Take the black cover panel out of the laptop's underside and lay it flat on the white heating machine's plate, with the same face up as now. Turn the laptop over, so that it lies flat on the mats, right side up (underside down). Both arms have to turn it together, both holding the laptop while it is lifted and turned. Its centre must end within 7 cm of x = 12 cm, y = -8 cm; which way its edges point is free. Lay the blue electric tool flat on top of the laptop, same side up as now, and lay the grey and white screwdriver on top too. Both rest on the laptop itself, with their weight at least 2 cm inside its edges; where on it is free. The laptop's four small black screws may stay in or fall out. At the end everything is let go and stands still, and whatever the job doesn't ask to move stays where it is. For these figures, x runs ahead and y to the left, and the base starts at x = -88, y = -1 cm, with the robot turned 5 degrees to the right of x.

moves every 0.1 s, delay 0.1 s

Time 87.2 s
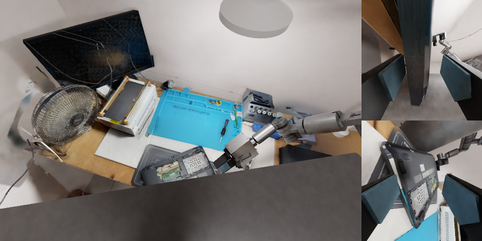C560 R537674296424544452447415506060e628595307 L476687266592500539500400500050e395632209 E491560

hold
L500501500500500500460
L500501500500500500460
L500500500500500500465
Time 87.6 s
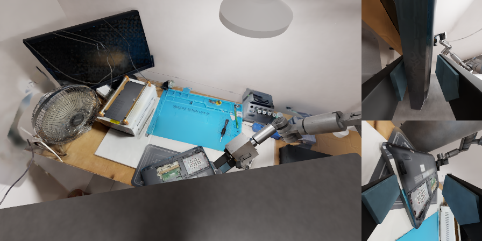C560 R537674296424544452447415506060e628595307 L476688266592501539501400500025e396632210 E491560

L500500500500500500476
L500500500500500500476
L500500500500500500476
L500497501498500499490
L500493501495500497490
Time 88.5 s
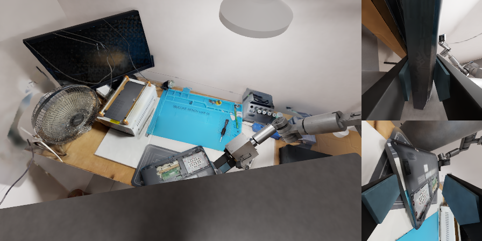C560 R537674296424544452447415506060e628595307 L476685267592501539498400508025e393631207 E491560

L500494501495500498490
L499495501496500498490
L499495501496500498490
L500495501496500498490
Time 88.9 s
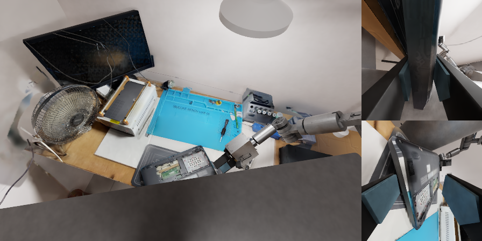C560 R537674296424544452447415506060e628595307 L476683267592501539495401514025e392631205 E491560

L500495501497500498490
L499496501497500499490
L499497501497500499490
L500497501497500499490
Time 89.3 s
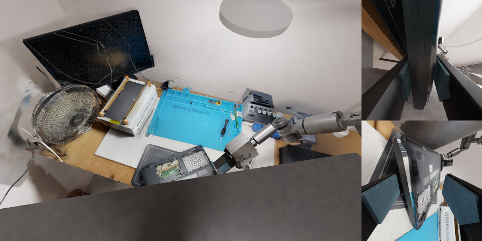C560 R537674296424544452447415506060e628595307 L476681268592501539493402518025e390630204 E491560

L500497501
L499497501497500498490
L499497501497500498490
L500497501
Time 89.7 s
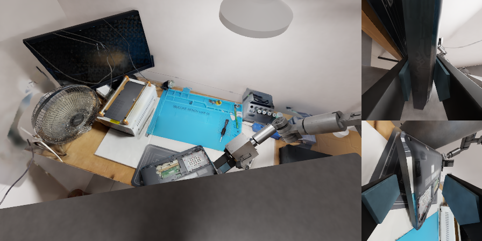C560 R537674296424544452447415506060e628595307 L475680268592501539492403521025e389630204 E491560

L500497500498500499490
L500497501497500499490
L500497501
L499497501498500499490
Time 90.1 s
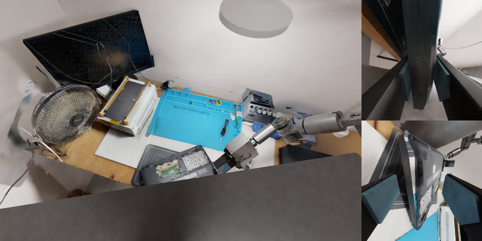C560 R537674296424544452447415506060e628595307 L475679268592501539491403523025e388630203 E491560

L499497501497500499490
L500497501497500499490
hold
hold
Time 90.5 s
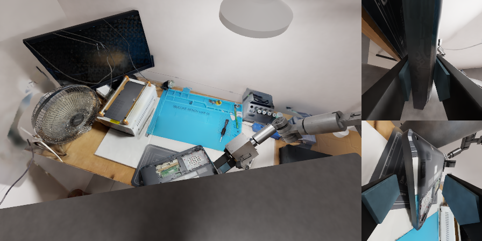C560 R537674296424544452447415506060e628595307 L475678269592501539490404526025e388630203 E491560

hold
hold
hold
hold
hold
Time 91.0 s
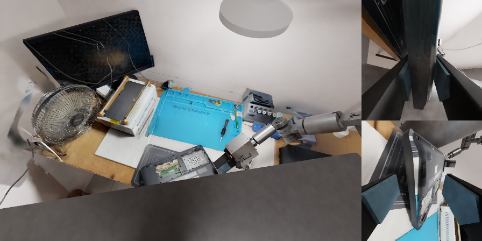C560 R537674296424544452447415506060e627595307 L475677269592501539490404526025e388630203 E491560

R496503497
R493504496
R492504495
R493504496
R494504496
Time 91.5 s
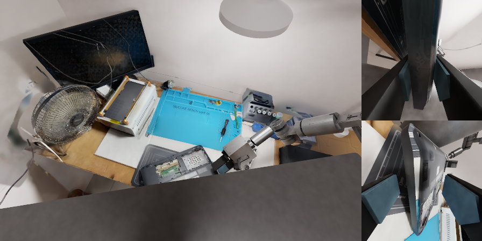C560 R534675294424544452447415506060e626597307 L475677269592501539490404526025e388630203 E491560

R494504496
R495503497
R496502497
R496502497
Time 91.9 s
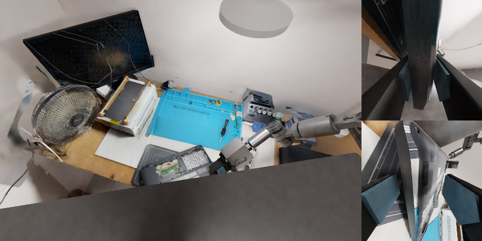C560 R532677293424544452447416505060e625598307 L475677269592501539490404526025e388630203 E491560

R496503498
R496502498
R497502498
R498502499
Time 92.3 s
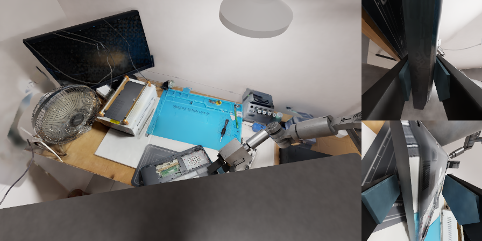C560 R531677292424544452447415505060e624599306 L475677269592501539490404526025e388630203 E491560

R497502499
R497502498
R498501498
R498501499
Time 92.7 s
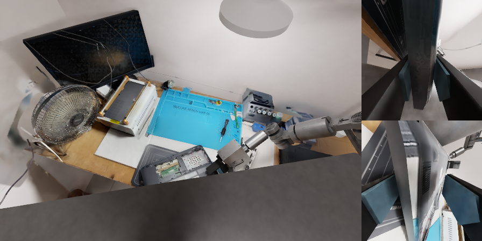C560 R530678292424544452447416505060e623599306 L475677269592501539490404526025e388630203 E491560

R497502499
R497502498
R498502498
R498501499
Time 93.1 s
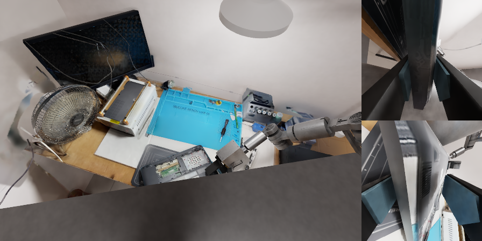C560 R529679291424544452447415506060e622600306 L475677269592501539490404526025e388630203 E491560

R498501499
R498501499
hold
hold
